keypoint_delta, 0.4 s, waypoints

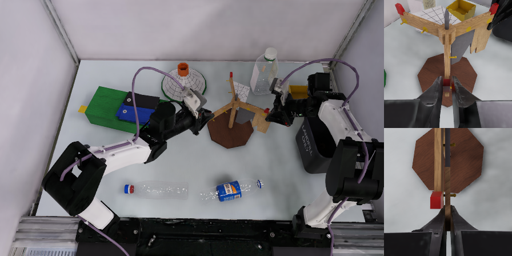R 258 832 537, -75 58 33, 43 3 90, 5. L 53 778 520, 82 11 57, 57 0 -82, 8. Camera 983, -1 86 51, 100 1 0

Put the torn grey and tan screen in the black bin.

R504498510506503510502501501 L500500500496500507505500494
